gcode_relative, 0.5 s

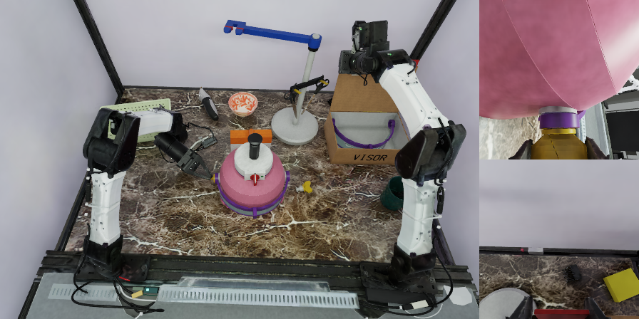R 599 -289 270, 81 1 -59, 1 -100 0, 43. L 258 147 96, -51 -80 -32, -49 -3 87, 41. Camera -198 36 863, 56 2 -83, 4 -100 0

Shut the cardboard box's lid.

T1 G91 G1 X-0.6 Y0.0 Z-1.1 A0.0 B0.0 C0.0 S40.9
T2 G91 G1 X0.0 Y0.0 Z0.0 A0.0 B0.0 C0.0 S30.8
